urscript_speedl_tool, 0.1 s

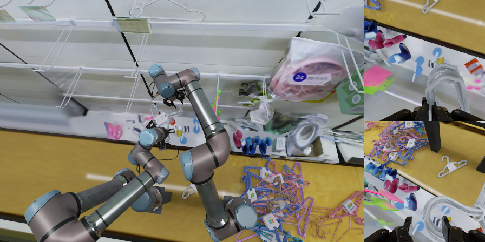R -96 984 523, 30 94 -16, -89 22 -40, 48. L -162 1012 348, 17 90 40, -96 24 -12, 5. Camera 1883, -7 92 38, 100 8 0

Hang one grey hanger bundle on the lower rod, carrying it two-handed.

speedl(in_tool([0.003, 0.002, 0.031, 0.00, 0.00, 0.00]), a=5) # right
rq_move(139) # right
speedl(in_tool([0.000, 0.000, 0.000, 0.00, 0.00, 0.00]), a=5) # left
rq_move(255) # left
